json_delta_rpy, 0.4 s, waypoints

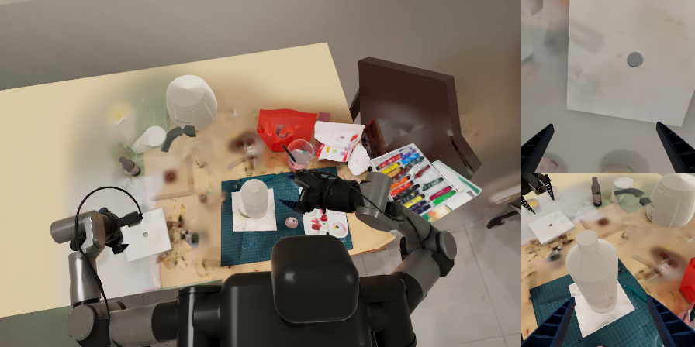R 340 -23 286, 31 73 -61, 92 -40 -2, 74. L 273 565 78, 13 -4 -99, -92 -38 -11, 101. Camera 48 58 1303, 32 0 -95, -5 -100 -1

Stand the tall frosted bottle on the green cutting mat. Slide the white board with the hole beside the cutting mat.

{"right": {"position": {"x": -11.2, "y": 42.7, "z": 17.3}, "rotation": {"roll": 1.8, "pitch": -1.8, "yaw": 6.4}, "grip": 0.71}, "left": {"position": {"x": -26.7, "y": 42.1, "z": -14.4}, "rotation": {"roll": 2.2, "pitch": 7.7, "yaw": -8.0}}}
